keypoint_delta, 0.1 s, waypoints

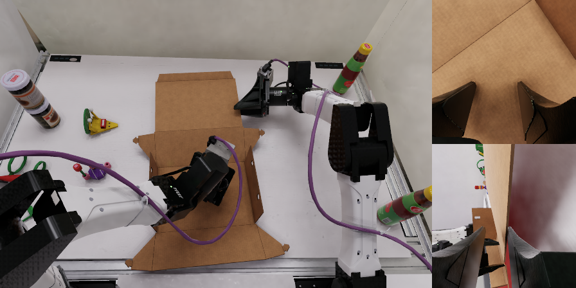R 93 632 500, -98 19 10, 20 97 13, 29. L 15 681 281, 36 68 64, 87 0 -49, 57. Camera 702, 3 86 51, 100 -4 0

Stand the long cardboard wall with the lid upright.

R485500497500497500501506500 L493512495490513491498512488
